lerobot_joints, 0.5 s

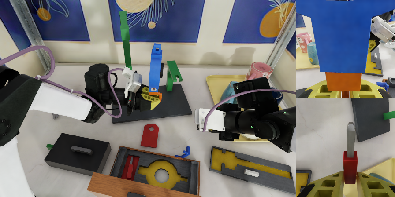R joints 20 63 40 -25 -6 -72, 288 -184 134, 58 32 -75, 79 -3 61, 12. L joints -25 107 51 51 66 9, 324 -14 190, -2 -100 -5, -100 2 -6, 8. Camera -81 -9 606, 70 4 -71, 5 -100 -1
{"right_j1.pos": 20.4, "right_j2.pos": 63.1, "right_j3.pos": 40.0, "right_j4.pos": -24.7, "right_j5.pos": -5.6, "right_j6.pos": -71.8, "right_grip.pos": 13, "left_j1.pos": -24.6, "left_j2.pos": 106.5, "left_j3.pos": 51.0, "left_j4.pos": 50.7, "left_j5.pos": 66.2, "left_j6.pos": 9.2, "left_grip.pos": 8}

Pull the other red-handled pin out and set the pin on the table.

{"right_j1.pos": 26.5, "right_j2.pos": 82.8, "right_j3.pos": 59.1, "right_j4.pos": -45.5, "right_j5.pos": 5.3, "right_j6.pos": -51.9, "right_grip.pos": 0, "left_j1.pos": -24.6, "left_j2.pos": 106.5, "left_j3.pos": 51.0, "left_j4.pos": 50.7, "left_j5.pos": 66.2, "left_j6.pos": 9.2, "left_grip.pos": 0}
